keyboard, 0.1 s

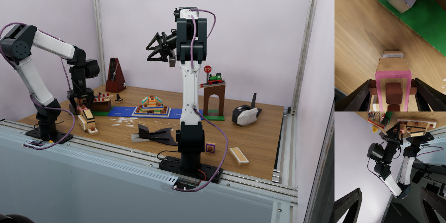R -72 192 1131, -89 44 10, 10 40 -91, 72. L -381 447 1155, 1 100 0, 86 -1 50, 53. Camera 503, 0 37 93, 100 0 0

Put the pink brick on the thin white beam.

L> f1 s1 x12
